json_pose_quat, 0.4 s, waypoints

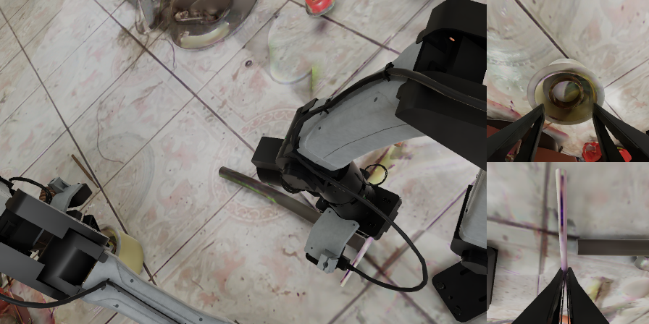R 134 -42 37, 0 0 -100, 87 49 0, 8. L 368 435 96, -1 0 -100, -44 -90 1, 70. Camera -215 -79 702, 66 20 -73, -30 -82 -49
{"right": {"position": [0.134, -0.042, 0.037], "rotation": [0.002, 0.503, 0.864, -0.001], "gripper": 0.008}, "left": {"position": [0.368, 0.435, 0.096], "rotation": [0.004, 0.975, -0.223, -0.005], "gripper": 0.070}}

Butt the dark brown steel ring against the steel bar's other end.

{"right": {"position": [0.144, -0.039, 0.016], "rotation": [0.005, 0.507, 0.862, 0.002], "gripper": 0.000}, "left": {"position": [0.366, 0.438, 0.079], "rotation": [0.000, 0.975, -0.222, -0.001]}}
